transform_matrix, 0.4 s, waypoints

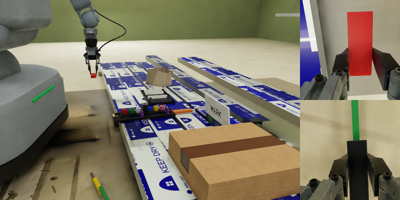R 7 -506 40, 23 13 -96, 50 -87 0, 22. L 68 554 142, 4 -20 -98, -98 -20 0, 28. Camera 379 -722 448, 1 94 -34, 100 -1 0
right matrix: 0.836 0.498 0.230 0.007 0.480 -0.867 0.132 -0.506 0.265 0.000 -0.964 0.040; gripper: 0.022
left matrix: 0.193 -0.981 0.035 0.068 -0.960 -0.196 -0.201 0.554 0.204 0.005 -0.979 0.142; gripper: 0.028

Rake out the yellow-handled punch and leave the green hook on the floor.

right matrix: 0.836 0.500 0.225 0.006 0.482 -0.866 0.130 -0.513 0.260 0.000 -0.966 0.026; gripper: 0.000
left matrix: 0.193 -0.981 0.034 0.068 -0.960 -0.196 -0.202 0.554 0.204 0.006 -0.979 0.142; gripper: 0.015
